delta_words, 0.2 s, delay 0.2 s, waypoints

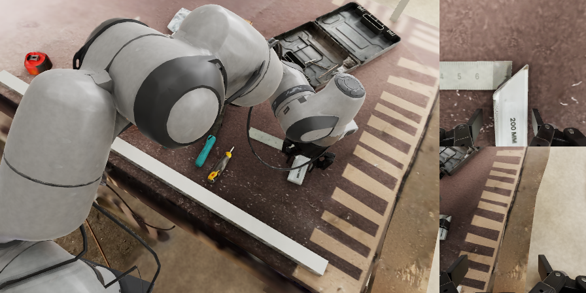R 552 459 190, 17 87 46, 94 -1 -33, 88. L 296 834 442, -1 100 0, 91 1 -41, 66. Camera 854, 6 86 51, 100 -7 0

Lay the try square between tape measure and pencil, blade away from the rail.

R open 1 L right 4 down 7 tipaway 0 close 1
